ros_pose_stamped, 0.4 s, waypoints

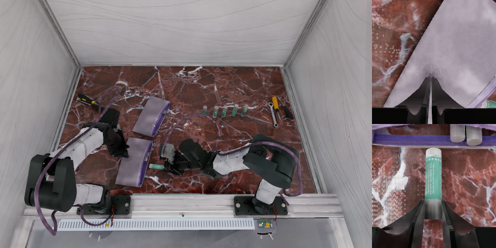R 148 71 34, 12 86 -50, 99 -14 0, 18. L 206 243 37, 22 -11 -97, 36 -91 19, 0. Camera -174 -3 941, 50 -1 -86, 0 -100 1
right_pose: {position: {x: 0.1481, y: 0.0714, z: 0.0341}, orientation: {x: -0.656, y: -0.566, z: -0.378, w: 0.328}}
right_gripper: {position: 0.0179}
left_pose: {position: {x: 0.2058, y: 0.2427, z: 0.0373}, orientation: {x: 0.973, y: 0.193, z: 0.096, w: 0.078}}
left_gripper: {position: 0.0000}

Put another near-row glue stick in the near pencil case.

right_pose: {position: {x: 0.1681, y: 0.0794, z: 0.0661}, orientation: {x: -0.661, y: -0.547, z: -0.407, w: 0.315}}
right_gripper: {position: 0.0030}
left_pose: {position: {x: 0.1955, y: 0.2449, z: 0.0234}, orientation: {x: 0.975, y: 0.194, z: 0.080, w: 0.074}}
